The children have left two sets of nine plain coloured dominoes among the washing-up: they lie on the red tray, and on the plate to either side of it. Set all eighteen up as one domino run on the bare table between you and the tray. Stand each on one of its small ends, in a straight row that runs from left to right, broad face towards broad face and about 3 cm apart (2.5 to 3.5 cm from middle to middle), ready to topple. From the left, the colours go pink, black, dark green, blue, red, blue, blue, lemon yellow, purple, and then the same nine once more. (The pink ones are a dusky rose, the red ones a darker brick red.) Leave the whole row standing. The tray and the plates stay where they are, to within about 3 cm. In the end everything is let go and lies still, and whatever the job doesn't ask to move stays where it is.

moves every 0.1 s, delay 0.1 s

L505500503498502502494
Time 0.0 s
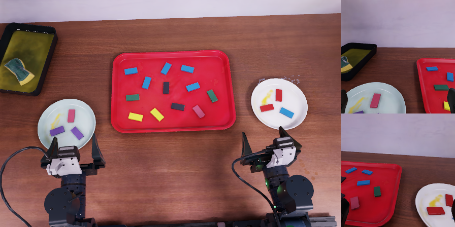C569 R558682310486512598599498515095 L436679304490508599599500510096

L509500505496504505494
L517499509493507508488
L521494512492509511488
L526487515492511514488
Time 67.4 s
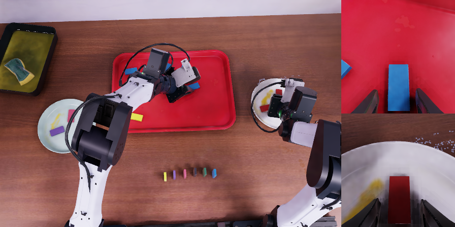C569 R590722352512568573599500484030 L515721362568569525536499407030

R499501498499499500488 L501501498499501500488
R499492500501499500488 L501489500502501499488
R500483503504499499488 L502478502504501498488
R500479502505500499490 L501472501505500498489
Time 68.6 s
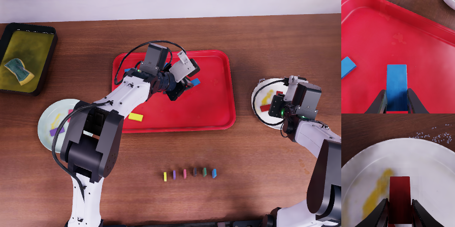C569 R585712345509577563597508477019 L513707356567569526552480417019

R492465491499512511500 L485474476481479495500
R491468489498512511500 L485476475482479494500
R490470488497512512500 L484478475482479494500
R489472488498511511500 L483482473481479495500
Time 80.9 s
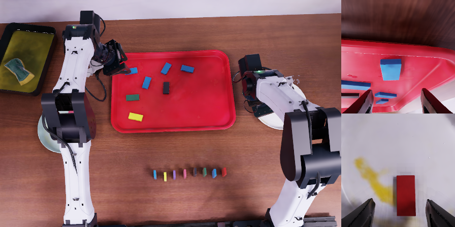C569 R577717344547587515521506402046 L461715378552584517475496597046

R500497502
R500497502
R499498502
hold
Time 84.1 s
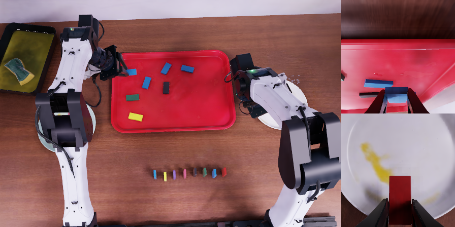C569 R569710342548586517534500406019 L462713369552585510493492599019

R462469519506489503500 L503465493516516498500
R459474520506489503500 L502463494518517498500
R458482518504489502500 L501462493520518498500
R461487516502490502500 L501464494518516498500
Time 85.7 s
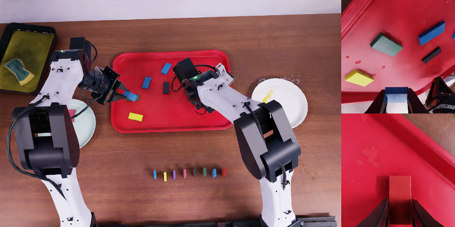C569 R533722352537586535569500427019 L464707345562578506553453571019

R495505499 L503476483526523496500
R495502500 L504476483526523496500
R495501501 L504477483527523496500
R495501501 L504478484527523496500
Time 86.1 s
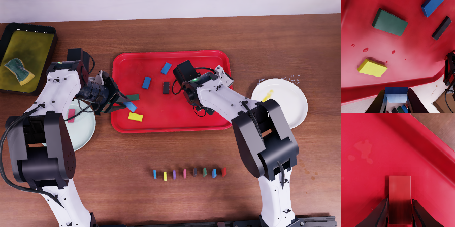C569 R534723352538586534569498428019 L464706336566575504566440546019

R495501501500499502527 L504478484527523496500
R495501501500499502527 L504479484527523496500
R495501501500499502515 L505480484528523496500
R496501500 L505481484529522496500
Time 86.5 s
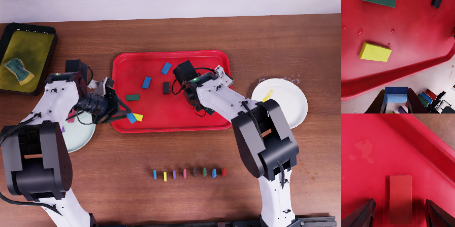C569 R533723352537586534569499428045 L465706328568573503571433523019

R496498500 L505481484529522495500
R496494500501499502500 L505482483528522495500
R495488501502499502500 L505483484528521495500
R493483502504498503500 L505483484529521495500
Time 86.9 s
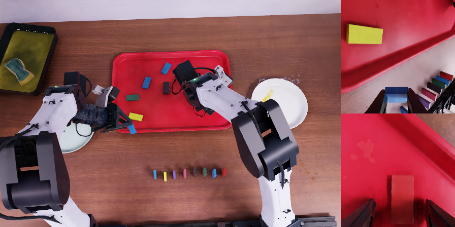C569 R533723352537586534569499428045 L466707320571571502570429494019

R488476506505497502500 L505483484529521495500
R483469510506495500500 L506484485530521495500
R478463517508495499500 L506485485530520495500
R473459526511494499500 L506486484530520494500
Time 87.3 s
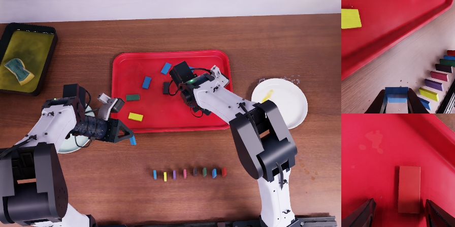C569 R528720352535586537573499432045 L468707312573568501564431466019

R471464530512494497500 L506486484530519494500
R473473529510495494500 L507487485530519494500
R475482527509495493500 L507487485530519494500
R475484527509495493500 L507488486531519494500
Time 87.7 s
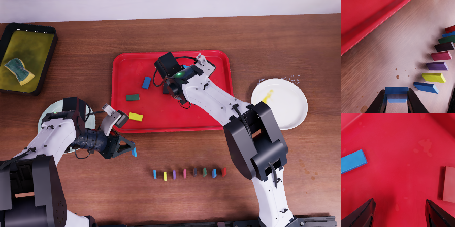C569 R515714361531582547579505439045 L470708302576565500551440439019

R475483528510495493500 L508489486531518494500
R474483529511495493500 L508489486531518494500
R475485528510495492500 L508490486531517494500
R475487527510495492500 L509491487531517494500
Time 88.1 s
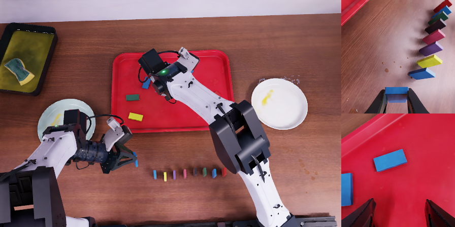C569 R505713368530578555583506445045 L472709296578562501538453421019

R476490527510495492500 L510492487531517494500
R478491525510496493500 L510493488530516494500
R487490519508498494500 L508491494524512494500
R491491516507498494500 L509492495523511494500
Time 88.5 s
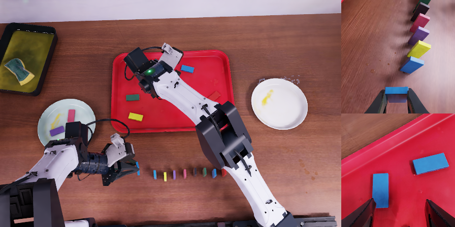C569 R495716374530573562588505452045 L474711289580559502523472407019

R493491516507499495500 L509494496523511494500
R493492515507499496500 L510494495521510495500
R495494512506500496500 L510495497519510495500
R498494510506500497500 L510495499518509495500
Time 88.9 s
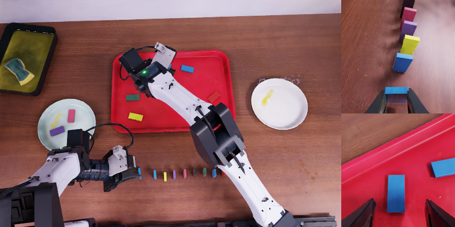C569 R492718377529571564589503455045 L475713286582558504514487402019

R500492510506501498500 L509495500516508495500
R501491508505501498500 L508494500513507495500
R503492506505502498500 L507495502511505495500
R503491507505502498500 L507497503510504495500
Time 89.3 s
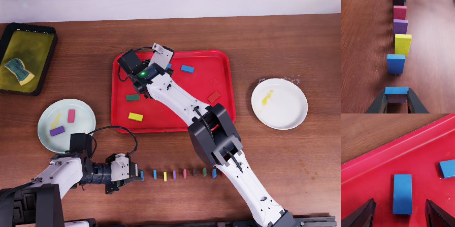C569 R491719378529570565590504456045 L476714285582557505509496400019

R503489506505502498500 L508498502507503495500
R504490505504502498500 L507496502505503495500
R504490505504503498500 L506493503504502495500
R504490505504503498500 L505492504504501496500
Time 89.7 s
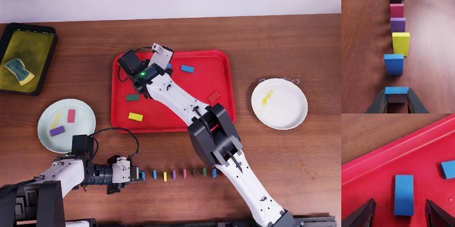C569 R492718378529570566590504456045 L477716285583556505507499400019

R503490505504502499500 L504492504504501496500
R503492503502502499500 L504492504504501496500
R502495501 L504492504504501497500
R500495502 L503493504503501497500
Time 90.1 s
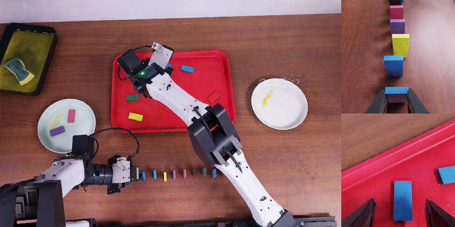C569 R492716379532567567589503455045 L478715285584555505506500400019

L502494503503501498500
L501495503503500498500
R500502499 L501496503
R501503499 L500498503
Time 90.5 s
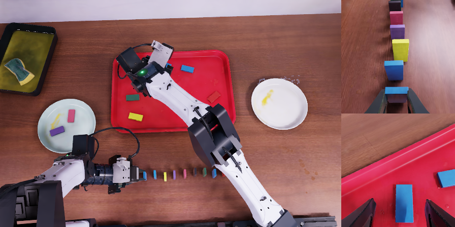C569 R492715379532567567589503455045 L478714286585552506506502400019

R500502499
R500502499
hold
hold
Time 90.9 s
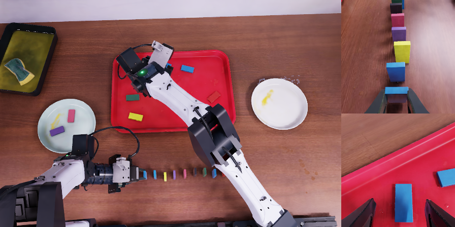C569 R492716379532567567589504454045 L478714286585552506506502400019

R501510499499499499500 L500502500498500501500
R501518497498499498500 L500504498496500501500
R503524496496499497500 L500506498495500500500
R504528494495499496500 L500507497495500500500
R504523495496499497500 L500506497496500501500
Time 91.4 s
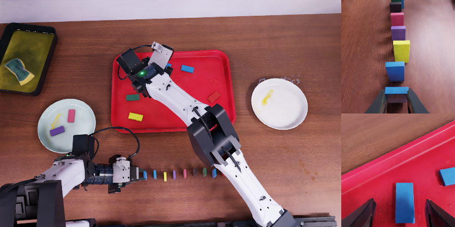C569 R492720379532567566589502454045 L478715285585552505506500400019

R503515496497499498500 L500503499
R502509497 L500503499
R502508497 L500503499
R502508497498499499494 L500503499497500501534
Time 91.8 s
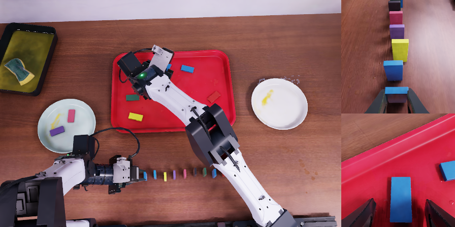C569 R493722379533568566589501454044 L478715285585552505506500400027

R502508497498499499494 L500503499497500501534
R501505498498499499488 L499503499497500501519
R501504498498500499488 L499503500
R501502498499500499488 L497498501502499501500
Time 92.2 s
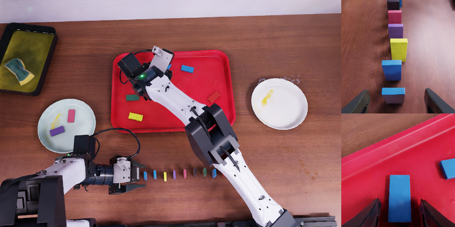C569 R493722379533568566589501454029 L479716285585552503505498400053

R500501499499500500488 L495493502506497501500
R499489501501500501488 L494487503511496502500
R497477502503500503489 L492484500514495502500
R497472502503500503490 L494483497508496509500
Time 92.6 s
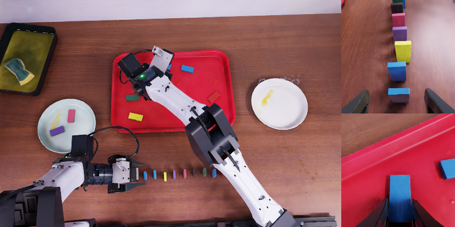C569 R493722379533568566589500454019 L477711286584553511507510401053

R498467501503500504494 L496483495501496516500
R500458498503500505494 L501485499498496521500
R502450495503500506494 L504485506498495523500
R507443488500503512504 L508488510497494525494
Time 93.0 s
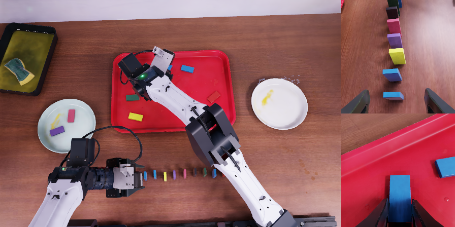C569 R494721377534569564589499454019 L479705283574566511504513401053

R512440482498506517500 L510492510496492526494
R517446476496509522500 L510496511497490526495
R519454473495511524500 L510497512498489526500
R515466483497509519500 L503499512499489519500
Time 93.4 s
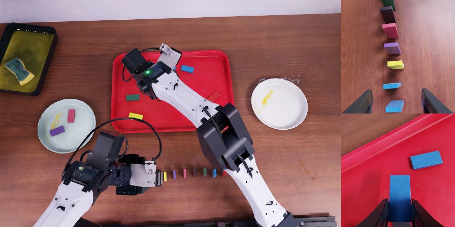C569 R499709368528577557586506450019 L486703283555583507500509400046

R516473481496509519500 L503500513500489519500
R518478474494509519500 L507500511500491521500
R513477481496508516500 L507498511501493516500
R512473483497509518500 L507498513502492516500
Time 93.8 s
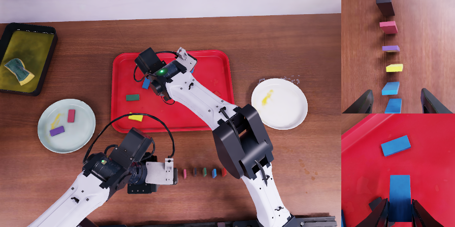C569 R505708360522585548580512442019 L490703284538592506502506400046

R513475481497508517500 L506499511502493516500
R515479480496508516500 L509499511502495515500
R512478484497507515500 L507500511503495513500
R508480487498506514500 L505499511503495511500
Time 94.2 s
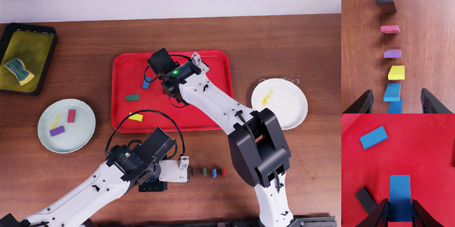C569 R511706352515591540574516435019 L493705285521598505504505400046

R506481489499506513500 L504499509503496509500
R505481492500505511500 L503498509503496508500
R504480495501504510500 L503498508503497506500
R503480497502504509500 L503499508503497505500
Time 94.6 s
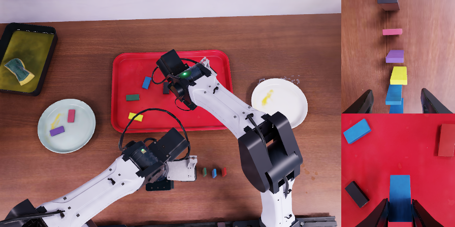C569 R513706348511593535571518431019 L495706285514599506505505400046

R503480497502504509500 L502501507503498504500
R503480497502504509500 L502502506502498504500
R504480497502504509500 L503502506502499504500
R503480500503503507500 L503500507502499503500
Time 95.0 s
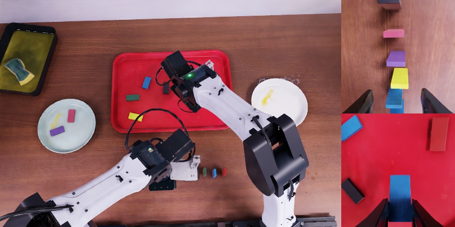C569 R514706346508594533568519429019 L496707285510599506506505400046

R501480502503503506500 L502498507503499502500
R500481503504502505500 L501496506503499501500
R500481503504502505500 L501496506
R500481504504502505500 L501496506
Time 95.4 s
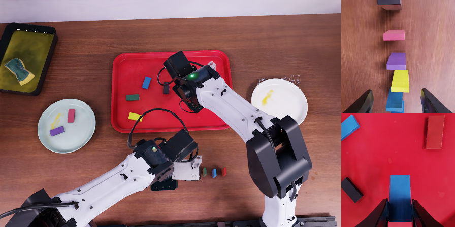C569 R514706345507594532568519429019 L496708286509599506506505400046

R500480504504502505500 L501496506
R500483504504502504500 L500497504
R499489503502501503500 L499498503
R499497501 L499499501
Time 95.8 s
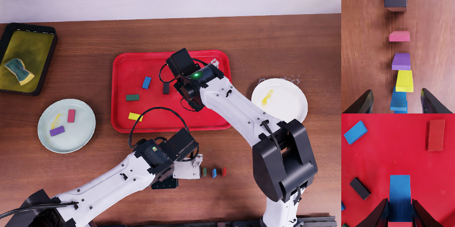C569 R514701346504593536566524429019 L496707287509599508506507400046

hold
hold
hold
L497503498498500501500
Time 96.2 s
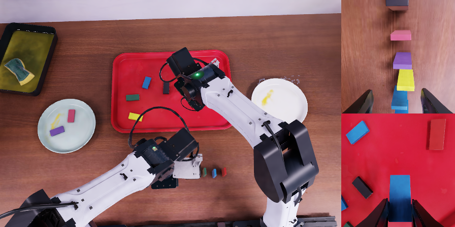C569 R514701346503594535565525429019 L496707287508599508506508400046

L494506495497500503500
L494511495496500505500
L495515496495500505500
L496516497495500505500
L497513497496500504500
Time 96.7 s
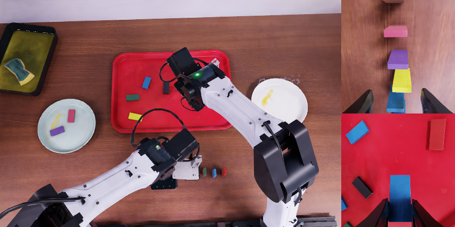C569 R514701346503594535565525429019 L495711286503600504506503400046

L498507498498500502500
L499506499498500502500
L499508499
L499510499498500502500
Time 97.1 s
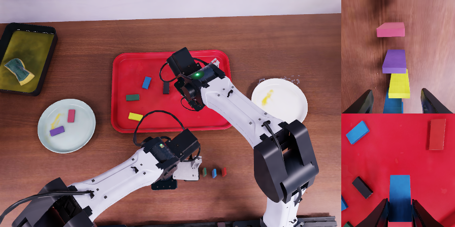C569 R514701346503594535565525429019 L494713285500600501506501400046

L499510499498500502500
L499508499
L500505500
L500503500
